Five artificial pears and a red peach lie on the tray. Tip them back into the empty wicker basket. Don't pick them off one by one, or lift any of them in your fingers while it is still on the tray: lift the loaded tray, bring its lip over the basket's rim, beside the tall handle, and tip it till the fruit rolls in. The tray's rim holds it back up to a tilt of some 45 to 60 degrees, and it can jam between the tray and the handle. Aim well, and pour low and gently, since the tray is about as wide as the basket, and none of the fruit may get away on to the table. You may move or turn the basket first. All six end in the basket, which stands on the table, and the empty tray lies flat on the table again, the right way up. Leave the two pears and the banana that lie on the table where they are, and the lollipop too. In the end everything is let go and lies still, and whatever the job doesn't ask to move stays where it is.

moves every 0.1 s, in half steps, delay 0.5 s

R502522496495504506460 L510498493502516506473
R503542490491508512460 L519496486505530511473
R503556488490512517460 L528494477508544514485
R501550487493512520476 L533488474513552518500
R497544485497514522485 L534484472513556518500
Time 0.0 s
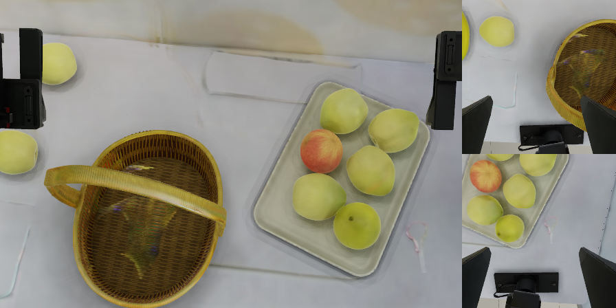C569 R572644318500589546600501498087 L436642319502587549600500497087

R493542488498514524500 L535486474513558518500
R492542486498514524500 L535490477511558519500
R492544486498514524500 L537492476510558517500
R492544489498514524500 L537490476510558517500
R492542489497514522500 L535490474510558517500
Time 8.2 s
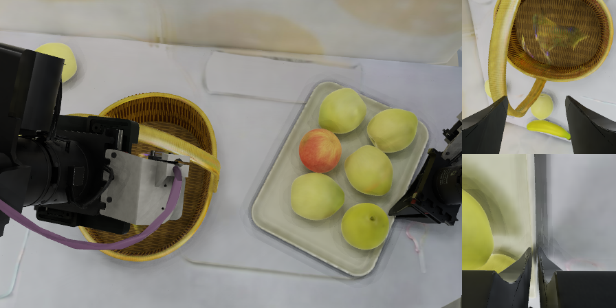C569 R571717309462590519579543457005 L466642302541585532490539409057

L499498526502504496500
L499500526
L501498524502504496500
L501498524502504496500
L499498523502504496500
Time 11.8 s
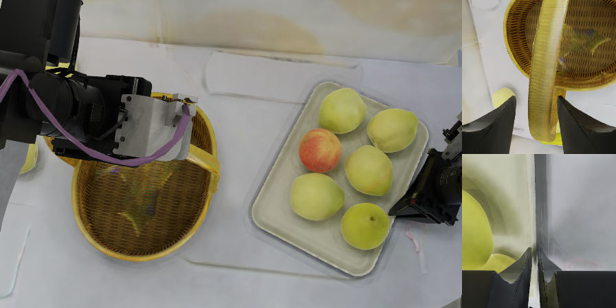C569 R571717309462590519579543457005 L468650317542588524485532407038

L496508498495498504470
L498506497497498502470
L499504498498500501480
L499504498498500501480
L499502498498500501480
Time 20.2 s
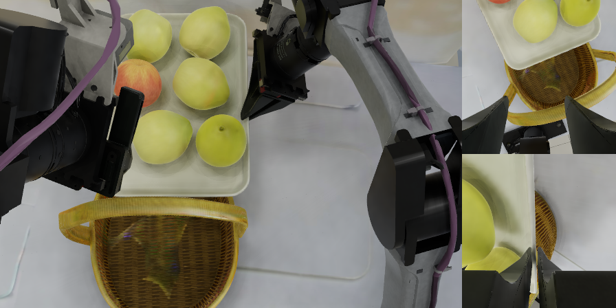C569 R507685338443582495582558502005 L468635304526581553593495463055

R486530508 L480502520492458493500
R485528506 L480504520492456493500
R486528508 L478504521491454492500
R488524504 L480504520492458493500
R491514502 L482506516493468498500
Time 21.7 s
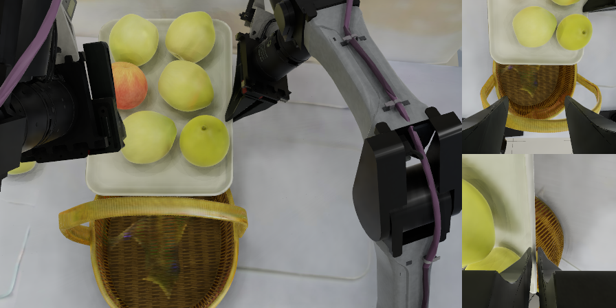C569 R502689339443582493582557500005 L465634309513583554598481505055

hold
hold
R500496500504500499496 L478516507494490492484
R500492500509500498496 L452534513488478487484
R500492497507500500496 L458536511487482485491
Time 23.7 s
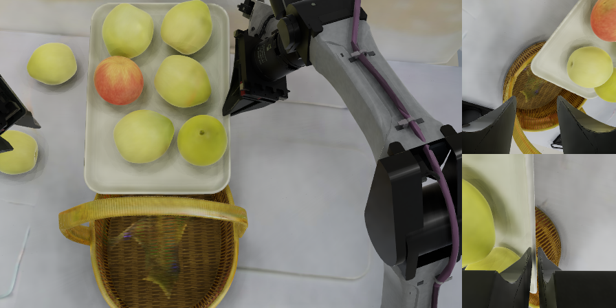C569 R501686341441581507581558510005 L437654316506593536577473558039

R510484480514504495496 L499580486472450489500
R509484478514504495496 L506582488472450489500
R509484478514504495496 L513584488472448489500
R512486479514504495496 L523584488475448489500
R513488481514504495496 L531584488475448489500
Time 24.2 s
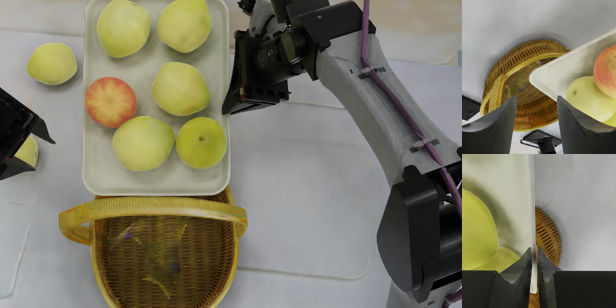C569 R501682340441579515581557516005 L438668315508597523556477580039

R513486478516504495496 L535584487475448489500
R514484475521506495496 L538586487473448487500
R514482468525506494496 L528560487478462491500
R514480468530506493496 L519534489485478493500
R517484465531508492496 L514516492495490496500
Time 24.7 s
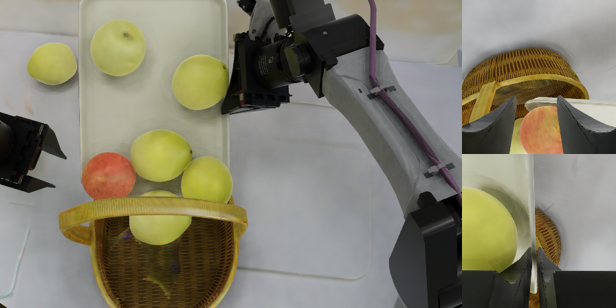C569 R500679338441577523580555523005 L439683313509599510527488596039

R521492467532510489496 L513512491495496496500
R525500469531512488496 L513512491
R526502471531512488496 L512512489
R527504473533514488496 L510510490
R527504473535514487496 L506506495
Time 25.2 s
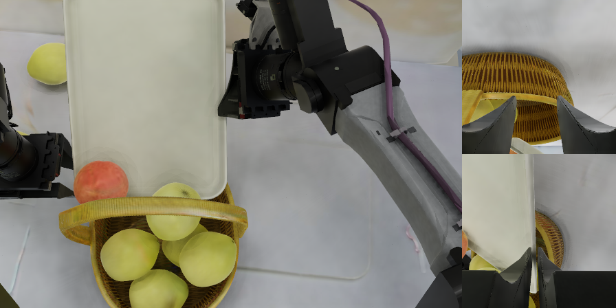C569 R499671334438570536578552534005 L443693312511599501502499600039

R530506473535516487496 L504502499
R531508475535518487496
R532512476533518488496
R533516478533518488496
R534524492522520486496
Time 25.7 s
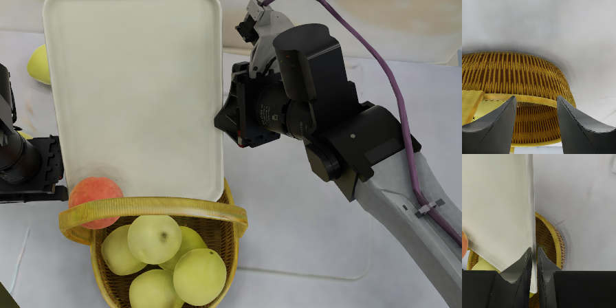C569 R498664327436557551577543547005 L444695311512599499501501600039

R535532507512522486496
R533534518503522488496
R530536518501520487496
R530534528500518490496
R531532539500518490496
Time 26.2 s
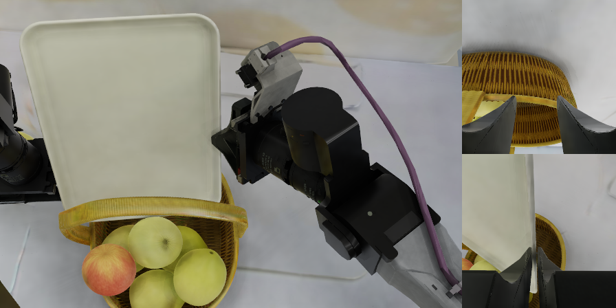C569 R497659318434542563575531558005 L444695311512599499501501600039

R528530551500516490496
R525530564498514491496
R520522567500512493496
R514506569502510496496
R510490572504508499496
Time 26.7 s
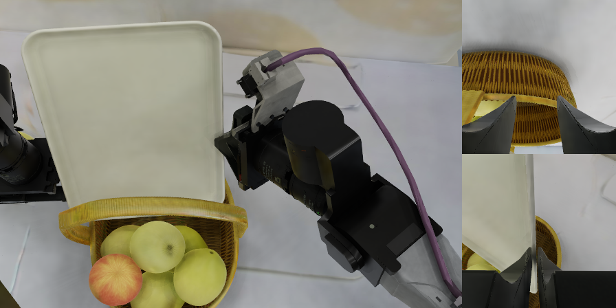C569 R498660318437541566577528557005 L444695311513599499501501600039

R510486572504508499496
R512490553504508499496
R511494549503508498496
R510494547503508498496
R512494551503510498496
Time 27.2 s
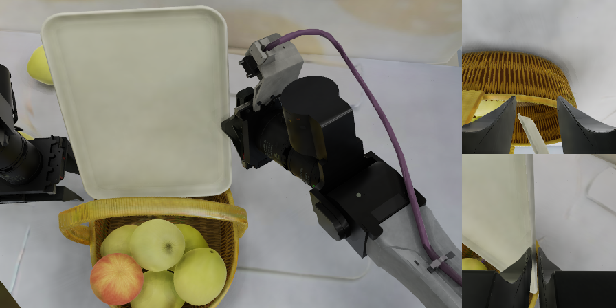C569 R500665328440545566580526554005 L444695311513599499501501600039

R514496542503510498496
R514496539503510498496
R514494539504510499496
R514492542504510499496
R515494541503510498496
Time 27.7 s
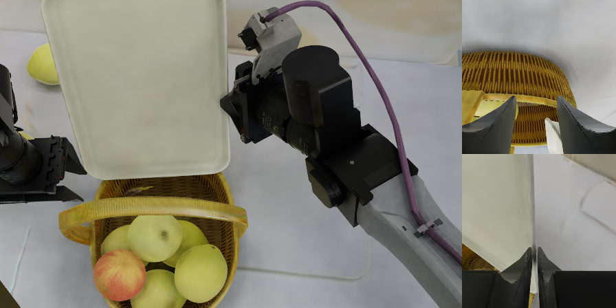C569 R500664335439544566579526555005 L444695311513599499501501600039

R514496542503510498496
R514496537503510498496
R515498531503510498496
R515496527503510498496
R515496527503510498496
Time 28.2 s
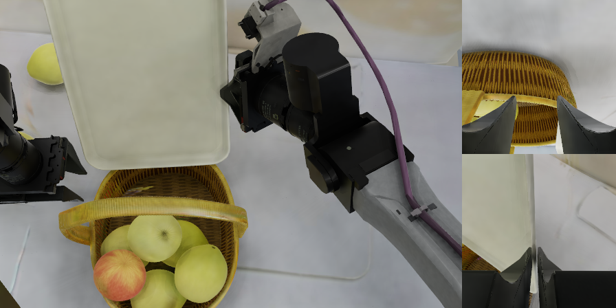C569 R500664339439544566579527555005 L444695311513599499501501600039

R515496527503510498496
R516496525503510498496
R514498519503510498496
R511498515502508499496
R507498510502506499496
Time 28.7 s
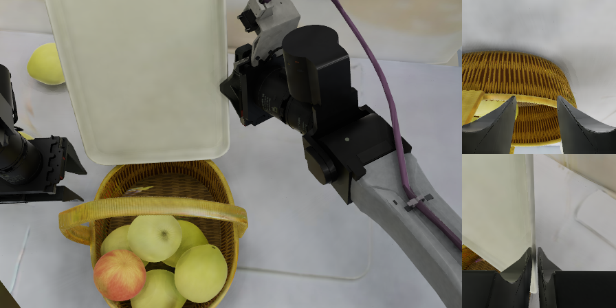C569 R500664341439544566579526555005 L444695311513599499501501600039

R505500506
hold
hold
hold
hold
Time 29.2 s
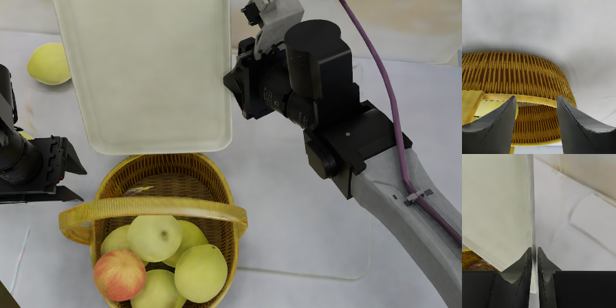C569 R501664343441544568581525553005 L444695311513599499501501600039

hold
R530498503491504502496 L486488501
R559494506483508500496 L472476503503500500500
R579490509477510502496 L459462508
R550488503485504503496 L463464514507500502500
R542492496485498506496 L469456515511502505500
R551506488478496507496 L474450512512502506500
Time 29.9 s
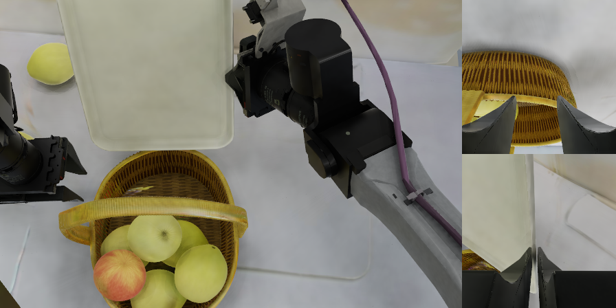C569 R502664344443544569582525552005 L444695311513599499501501600039

R568514487472496506496 L468438514517500510500
R546508491481494504496 L472448513516500508500
R539506489484490505496 L475440511518500511530
R545508484479490505496 L477434509519500513530
R563514484475492506496 L475422511523500515517
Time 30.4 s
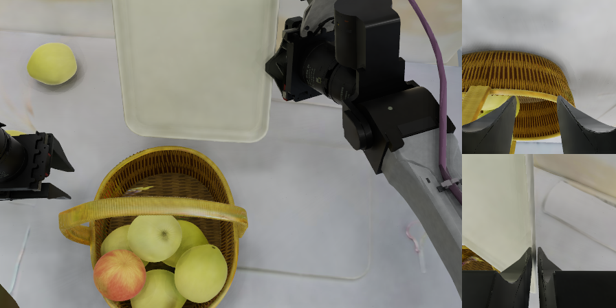C569 R517662347450552569587530540005 L440691311513599499501501600039

R542510489482492506496 L477436509521500515500
R536518481480490507496 L475434506522498516500
R538524470474490509496 L474428505522498516500
R540528470473490510496 L472424506523498518500
R545534470471492511496 L475440503519498516500
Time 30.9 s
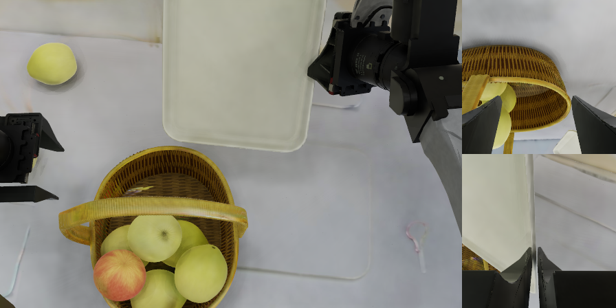C569 R533664347452563562588537530005 L438683313511599505501494600069

R544536465469492512496 L479462498511498512500
R534530468474490512496 L480476497505498511500
R533534471474490512496 L482478499506498508500
R534540468471490514496 L482478499506498508500
R532540469472492513496 L483478500506500508500
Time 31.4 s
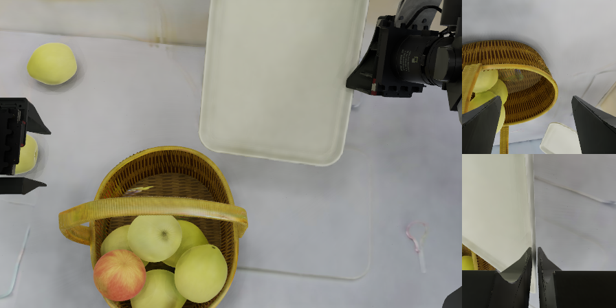C569 R547669344453573551588543519005 L436673315506598517501483599069

R524552472475490513496 L487482499506500508500
R515560474475488513496 L492486499505500506500
R513570471471488514496 L495492496
R504552475479490513496 L497496500
R501554474479490513496
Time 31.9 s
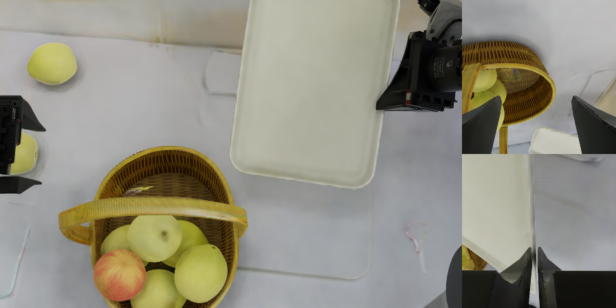C569 R559678339452581534587549506005 L435671315504598518501482598069

R500560473479490513496
R504578468471492514496
R499562468475492513496
R489556468478492511496
R480550470483492510496
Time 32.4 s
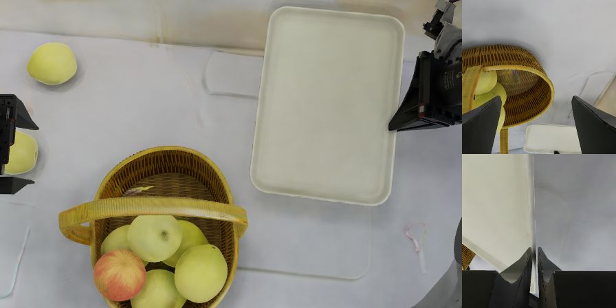C569 R566690336450584520586551500005 L434669314501598520502480598069

R475552469481492511496
R472556466479492513496
R471552464479492513496
R470544462479492513496
R468530464484492512496
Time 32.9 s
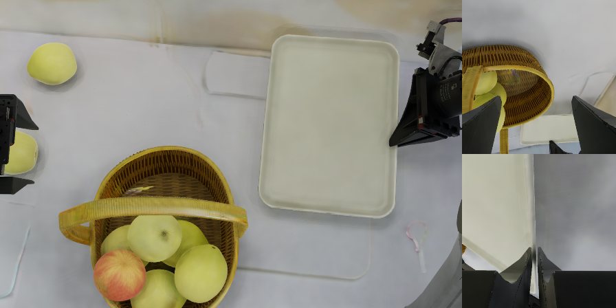C569 R569702334448585508585552496005 L434669314501598520502480598069

R468526466487492512496
R469526468489494513496
R468530466488494514496
R468532464486494515496
R468530464488494514496
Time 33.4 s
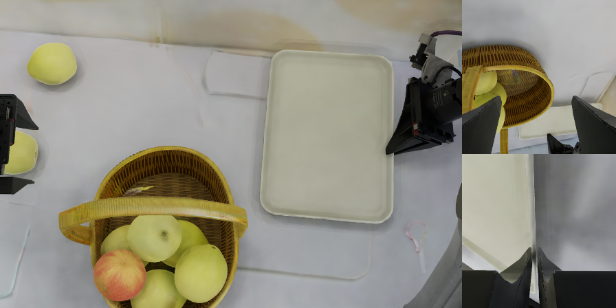C569 R569710334448585502585552493005 L434669314501598520502480598069

R467526465488494514496
R468522466488494514496
R471518467489494513496
R471518467488494511496
R471516467488494511496
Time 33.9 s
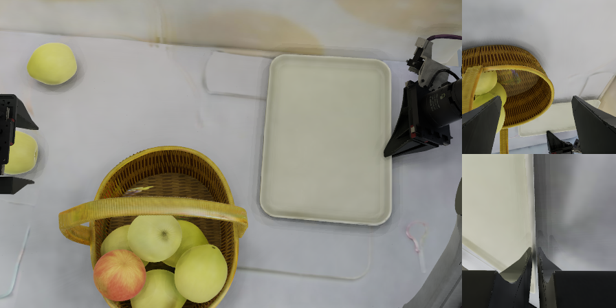C569 R569713334448585502585552493005 L434669314501598520502480598069

R471516467488494511496
R475512473492494509496
R481506484496496508496
R490500493
R495498496
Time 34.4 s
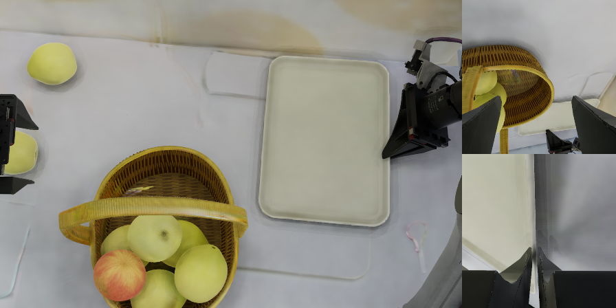C569 R569714333447585501584553493005 L434669314501598520502480598069

R496498498
R496498498
R498498497
R498498497
hold
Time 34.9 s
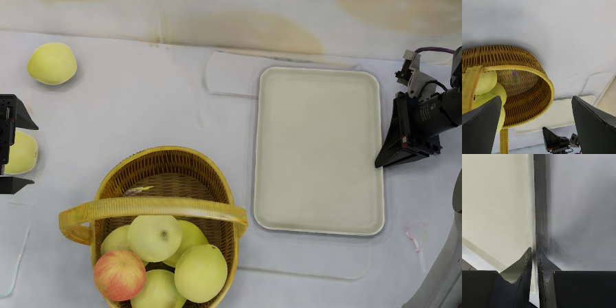C569 R566716330444583497583555494005 L434669314501598520502480598069

hold
R499496498500500500516
R500496497500500500516
R509486498499500498512
R523480501500500493500
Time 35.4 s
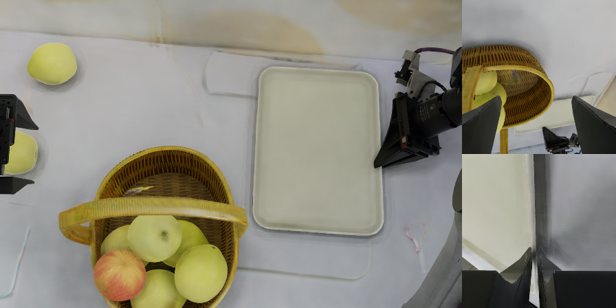C569 R566716330443582497582556494005 L434669314501598520502480598069

R534458505501498492500
R542438514506498491500
R540422508512498489500
R534416495515500489500
R520414470516498488500
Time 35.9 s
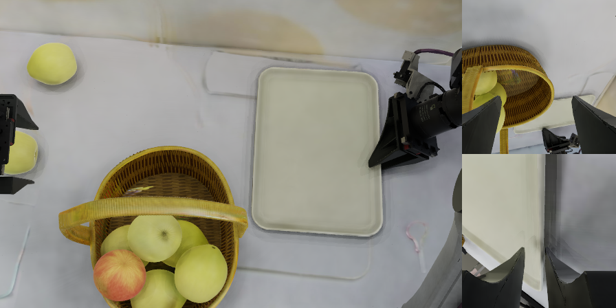C569 R564715329440580496580559492019 L434669314501598520502480598069

R515414457519498486500
R514442462513498488500
R516472478509498488500
R518494491505498489500
R518496494503498490500
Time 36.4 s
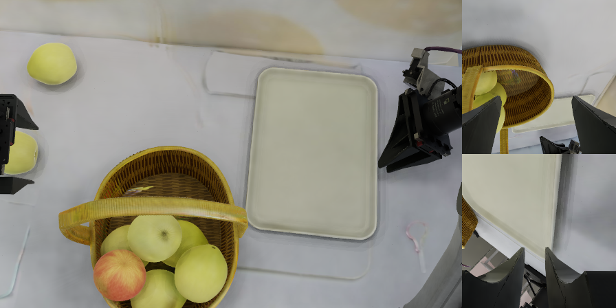C569 R565704325438578491579561489019 L434669314501598520502480598069

R520494497505500489500
R520494497506500491500
R516492498506500491500
R510492500505498494500
R506496501
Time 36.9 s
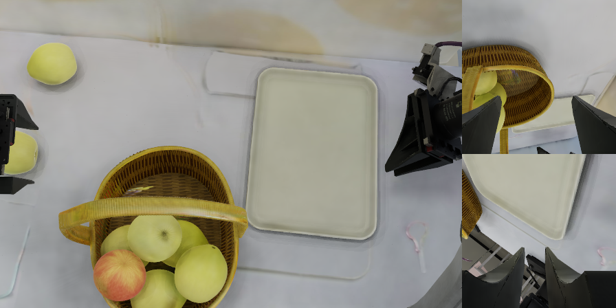C569 R565696321440580495580560492019 L434669314501598520502480598069

hold
hold
hold
hold
hold
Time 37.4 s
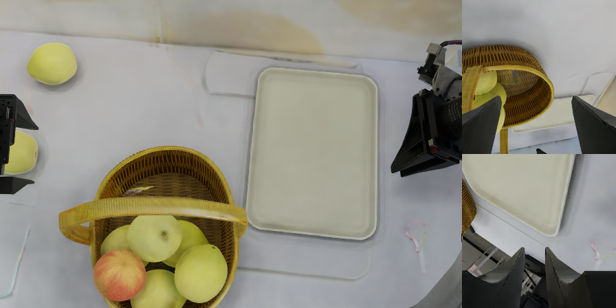C569 R567695320443582496582557493019 L434669314501598520501480598069

hold
hold
hold
hold
hold
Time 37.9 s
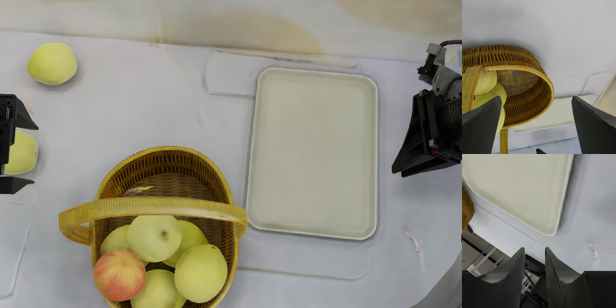C569 R567695320443582496582557494019 L434669314501598520501480598069

hold
hold
hold
hold
hold
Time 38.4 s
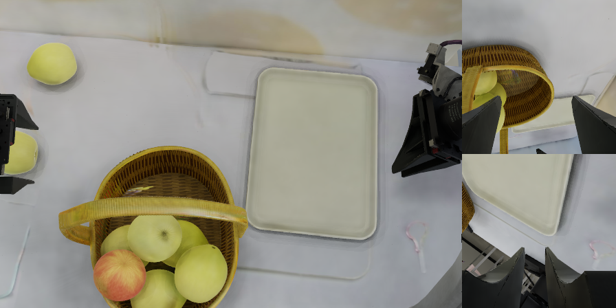C569 R567695320443582496582557494019 L434669314501598520501480598069

hold
hold
hold
hold
hold
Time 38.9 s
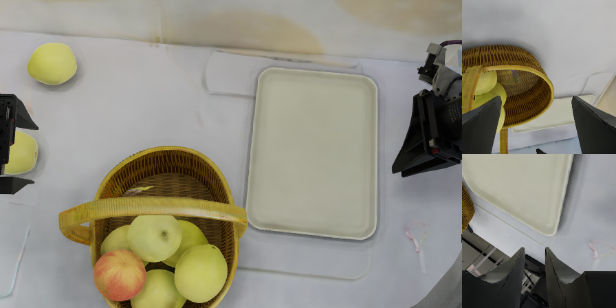C569 R567695320443582496582557494019 L434669314501598520501480598069

done
